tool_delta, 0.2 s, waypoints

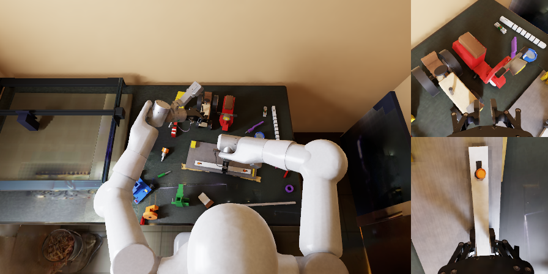R 85 1163 392, 0 100 -2, -17 -2 -99, 20. L -11 1029 582, 63 68 37, 63 -18 -75, 17. Camera 1191, 0 91 42, 100 0 0

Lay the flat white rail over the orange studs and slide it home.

R492502501499499499480 L500500500500500500501
